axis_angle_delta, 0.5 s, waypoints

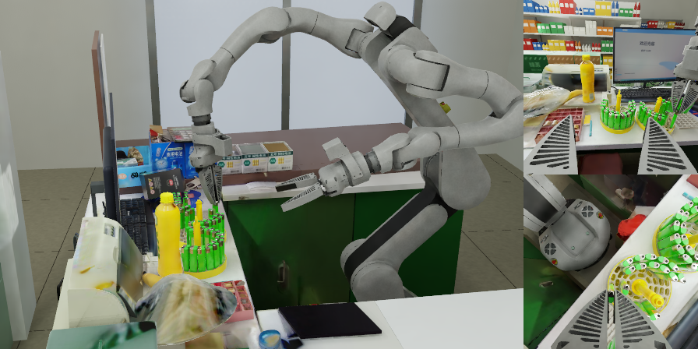R 512 -3 109, -12 9 -99, 73 69 -3, 9. L 340 249 210, 93 -2 -36, -2 -100 1, 118. Camera 567 1780 839, -10 -93 -34, -99 11 0

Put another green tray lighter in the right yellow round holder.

right position: 0.1 0.0 -0.4; rotation: 0.65 -0.72 -0.24 0.1; gripper: 0.0
